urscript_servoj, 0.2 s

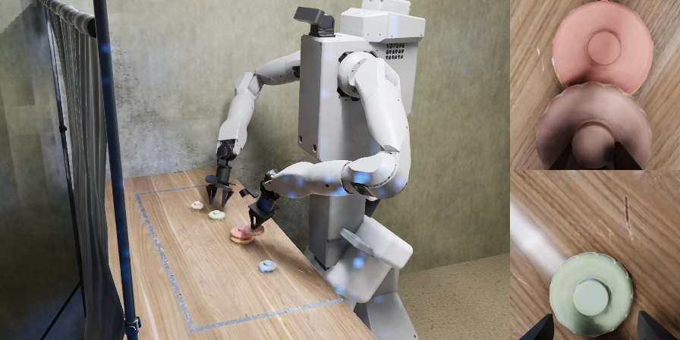R joints -48 -64 92 112 -69 -36 -14, 441 -189 57, 31 31 -90, 71 -70 0, 51. L joints 41 59 -84 -120 59 47 -11, 379 104 84, 21 -36 -91, -85 -53 1, 25. Camera 951 1708 915, -31 -89 -34, -94 33 0
servoj([-0.8428, -1.1165, 1.5983, 1.9584, -1.2023, -0.6225, -0.2418]) # right
rq_move(110) # right
servoj([0.7120, 1.0262, -1.4648, -2.0965, 1.0342, 0.8205, -0.1871]) # left
rq_move(184) # left

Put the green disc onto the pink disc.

rq_move(107) # right
servoj([0.7362, 1.0003, -1.4647, -2.1050, 1.0483, 0.8413, -0.2114]) # left
rq_move(255) # left
